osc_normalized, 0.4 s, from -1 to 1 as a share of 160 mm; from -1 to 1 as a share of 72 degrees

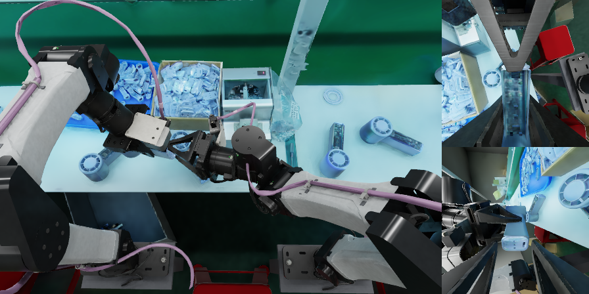R 213 106 171, 28 94 -21, -7 -19 -98, 51. L 230 165 156, -14 -41 -90, -96 29 1, 30. Camera -5 -1 704, 39 2 -92, 2 -100 -2

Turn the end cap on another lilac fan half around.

[-0.002, -0.004, -0.002, 0.001, -0.002, -0.007, 0.16, 0.000, 0.002, -0.001, 0.000, 0.000, 0.000, 1.00]
